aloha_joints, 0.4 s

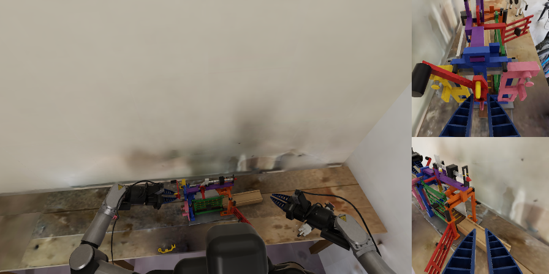R joints 66 -76 -58 -129 16 -36 4, 329 -280 270, 67 67 -32, 70 -71 0, 12. L joints -46 80 -36 -85 -38 -69 -6, 413 186 203, 10 -86 -50, -99 -9 -5, 17. Camera -65 41 1203, 65 -4 -76, -9 -100 -3
[-0.807, 1.391, -0.630, -1.482, -0.672, -1.204, -0.112, 0.17, 1.160, -1.326, -1.011, -2.249, 0.271, -0.633, 0.077, 0.12]

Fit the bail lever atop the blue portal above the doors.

[-0.840, 1.405, -0.682, -1.488, -0.643, -1.183, -0.098, 0.00, 1.160, -1.326, -1.011, -2.249, 0.271, -0.633, 0.077, 0.11]
